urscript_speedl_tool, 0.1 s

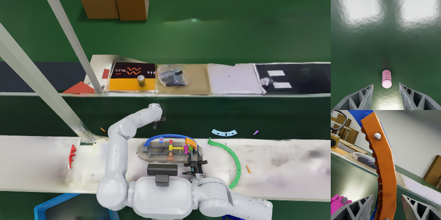R 153 1161 432, -1 -1 100, 90 -43 1, 29. L -96 1271 694, 0 97 24, -100 0 2, 28. Camera 1317, -2 85 53, 100 2 0

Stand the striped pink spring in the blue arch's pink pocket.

speedl(in_tool([0.000, 0.000, 0.000, 0.00, 0.00, 0.00]), a=5) # right
rq_move(168) # right
speedl(in_tool([0.002, 0.000, 0.031, 0.00, 0.00, 0.00]), a=5) # left
rq_move(169) # left
